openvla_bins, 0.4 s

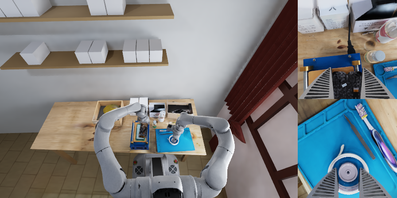R 240 390 1338, -4 62 78, 48 -67 56, 51. L -41 230 1341, 5 44 90, 99 9 -10, 70. Camera 1306, -1 -64 -76

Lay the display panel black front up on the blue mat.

129 114 112 128 128 129 107 128 116 114 128 128 128 126
